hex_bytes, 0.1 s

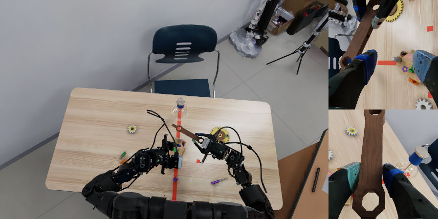R 148 1011 356, -77 28 57, 48 -34 81, 22. L 71 976 282, 73 57 37, -7 60 -79, 40. Camera 1249, 1 90 44, 100 -1 0

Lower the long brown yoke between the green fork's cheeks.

7C676876A9158D275AFFF81A82085A7A18127B98FC
